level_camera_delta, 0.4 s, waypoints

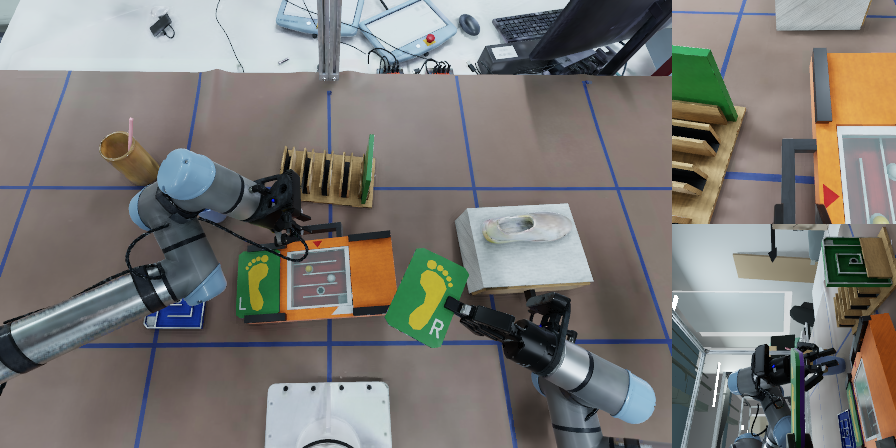R 216 599 73, -88 0 47, 0 100 0, 7. L -57 710 263, 55 83 5, 6 1 -100, 28. Camera 820, 2 94 35, 100 -2 0

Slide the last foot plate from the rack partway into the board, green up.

R500500500500500500493 L493500507498501503500
